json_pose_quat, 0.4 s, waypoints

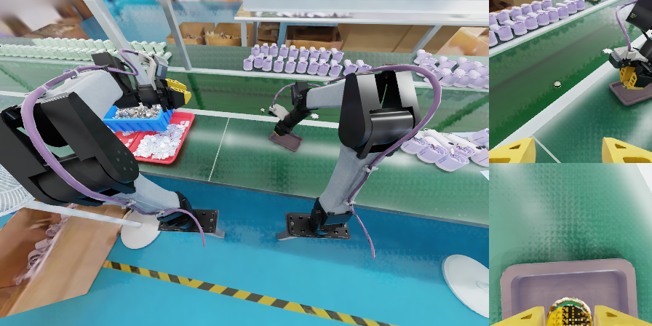R 418 -125 52, 30 33 -90, 81 -58 6, 23. L 361 229 288, 56 -79 -25, -82 -57 -2, 33. Camera -77 4 573, 50 5 -86, 4 -100 -3
{"right": {"position": [0.418, -0.125, 0.052], "rotation": [0.079, -0.862, -0.453, -0.214], "gripper": 0.023}, "left": {"position": [0.361, 0.229, 0.288], "rotation": [0.277, 0.699, -0.370, 0.545], "gripper": 0.033}}

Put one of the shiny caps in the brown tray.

{"right": {"position": [0.419, -0.127, 0.018], "rotation": [0.089, -0.871, -0.448, -0.179], "gripper": 0.004}, "left": {"rotation": [0.277, 0.699, -0.370, 0.546], "gripper": 0.034}}
